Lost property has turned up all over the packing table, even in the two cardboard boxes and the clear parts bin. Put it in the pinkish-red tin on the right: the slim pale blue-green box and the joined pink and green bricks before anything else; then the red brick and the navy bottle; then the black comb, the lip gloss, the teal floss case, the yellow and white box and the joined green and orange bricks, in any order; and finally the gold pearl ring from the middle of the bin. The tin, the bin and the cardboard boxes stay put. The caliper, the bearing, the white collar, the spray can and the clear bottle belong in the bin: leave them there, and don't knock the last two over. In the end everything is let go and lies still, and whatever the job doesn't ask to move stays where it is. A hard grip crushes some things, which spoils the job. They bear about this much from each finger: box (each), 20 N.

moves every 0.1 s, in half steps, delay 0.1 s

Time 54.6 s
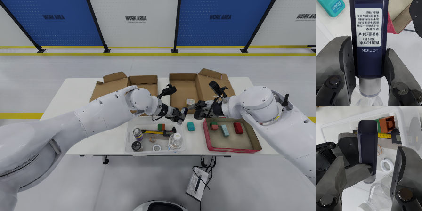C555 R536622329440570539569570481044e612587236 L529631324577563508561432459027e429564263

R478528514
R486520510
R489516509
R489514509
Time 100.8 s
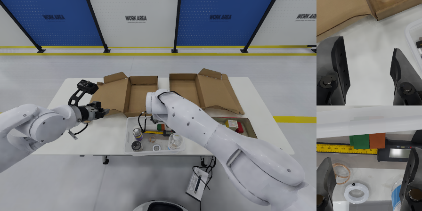C555 R503651327502598520600498500064e557578260 L437618329525571566593501464040e380555222

hold
hold
R499522502
R499540502502502501500
R499544494
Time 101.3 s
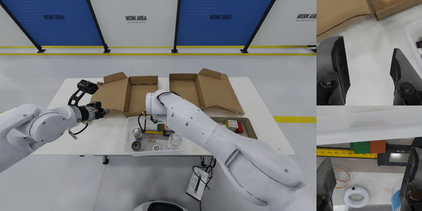C555 R502654328503598522600497500064e556579259 L437618329525571566593501464040e380555222

R499536494
R497530498
R500526497
R501522498
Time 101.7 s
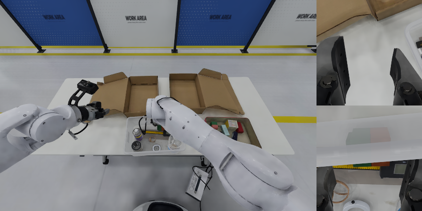C555 R502660327503598522600498499064e553581257 L437618329525571566593501464040e380555222

R500516497
R500514497
R498514499
R500516497
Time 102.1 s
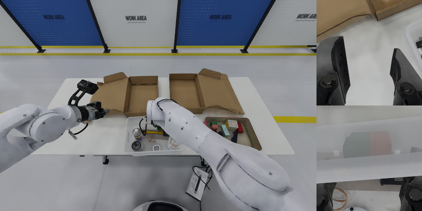C555 R502663328503598522600498499064e552582257 L437618329525571566593501464040e380555222

R500514497
R500510497500500500494
R498506499500500500494
R500504497500500500488
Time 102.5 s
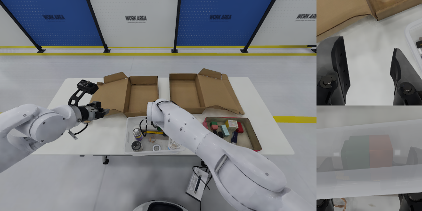C555 R502665327503598522600497499059e550582256 L437618329525571566593501464040e380555222

R500502497500500500488
R498500499500500500488
R502500501500500500488
R503500500500500500488
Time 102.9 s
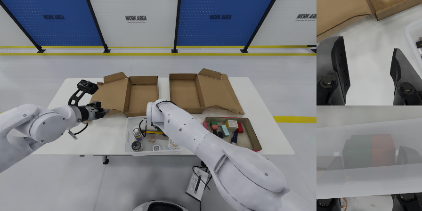C555 R502665327503598522600498499044e550583256 L437618329525571566593501464040e380555222

R500500500500500500488
R500502500500500500494
R498502499500500500494
R498500499500500500494
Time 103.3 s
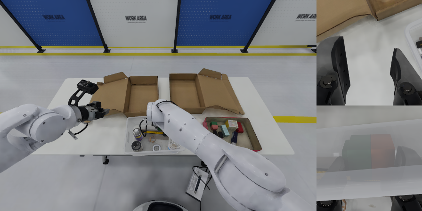C555 R502665327503598522600497499044e552583256 L437618329525571566593501464040e380555222

R498500499499500502504
R504478501
R510456500500496503500
R525428506502492504500
R537416504502490504500
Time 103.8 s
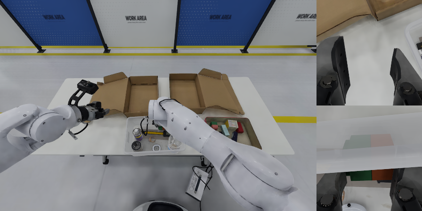C555 R505658327500598521600499501044e560582258 L437618329525571566593501464040e380555222

R555408505504490505500
R567406499504490505500
R579414495505492503500
R580422491503492502500
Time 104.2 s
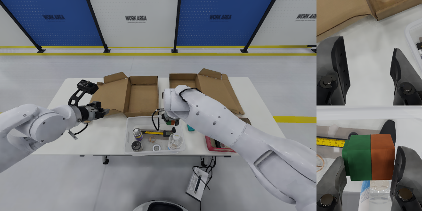C555 R519641326497597522600502507044e579578260 L437618329525571566593501464040e380555222

R575442487502494501500
R566454490503494502500
R546472491
R550476489e554466489
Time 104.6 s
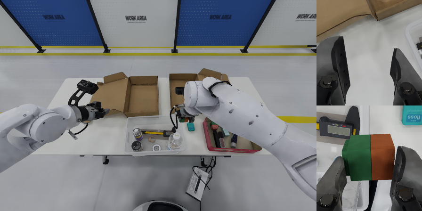C555 R532632324495597523599503510044e594573257 L437618329525571566593501464040e380555222

R558476484500496500500e562460485
R558480494
R553486488
R560488484500496500500
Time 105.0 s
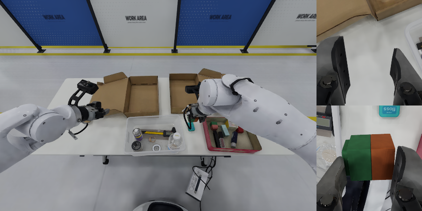C555 R543628322494597523599503512044e604568254 L437618329525571566593501464040e380555222

R550492489e541474480
R546496486501498498500e538470481
R562496485501496496500
R553498488
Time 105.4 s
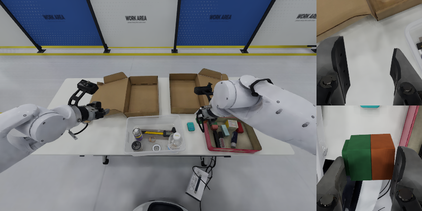C555 R554627319495597523599502514044e613565249 L437618329525571566593501464040e380555222

R549500486501498498500
R558502480
R552504485e532480472
R549506486500500497500e527478475
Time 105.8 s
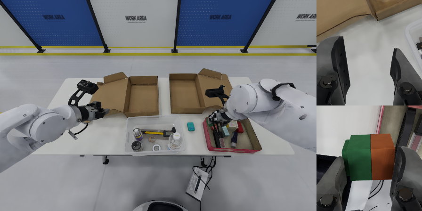C555 R564628316495597523599502514044e620563243 L437618329525571566593501464040e380555222

R563508484502498494500
R554508487
R548514485500498497500
R556518483501498496500
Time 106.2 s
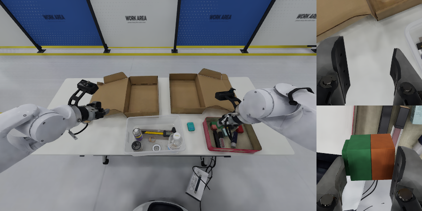C555 R574629314497597524599499516044e625560237 L437618329525571566593501464040e380555222

R549516486
R545518485500500497500
R556524483498498496500
R552522485
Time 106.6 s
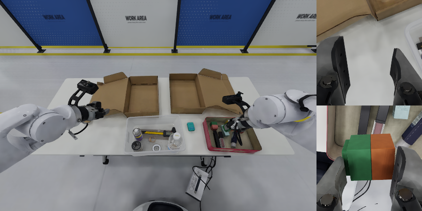C555 R585633311500597524599496517044e629560231 L437618329525571566593501464040e380555222

R549524486501502496500
R558528484502502494500
R545524485
R541526487
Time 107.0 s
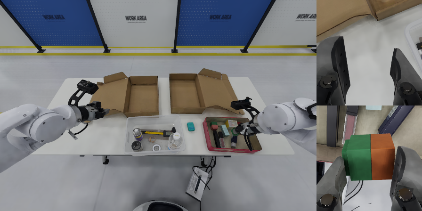C555 R595638308503597524599493516044e632560226 L437618329525571566593501464040e380555222

R553534488
R549532486500502497500
R543536488
R547544489
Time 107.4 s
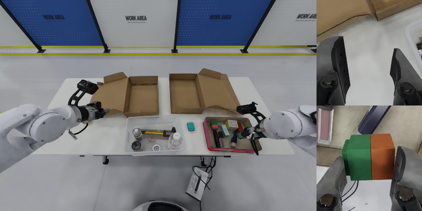C555 R602643307503597526598492517044e633560223 L437618329525571566593501464040e380555222

R543536488
R535540488
R531546495
R534550490
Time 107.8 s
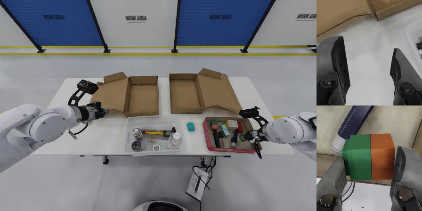C555 R610652305504597526598492516044e634561221 L437618329525571566593501464040e380555222

R522540493
R512534496
R508530496
R508526496
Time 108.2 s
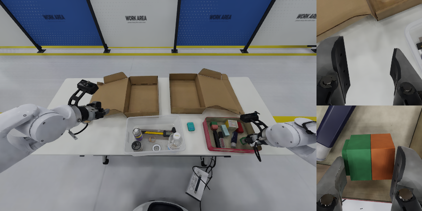C555 R613658305504597525598492516044e633563221 L437618329525571566593501464040e380555222

R507520497
R504516498
R501516498
R501516498
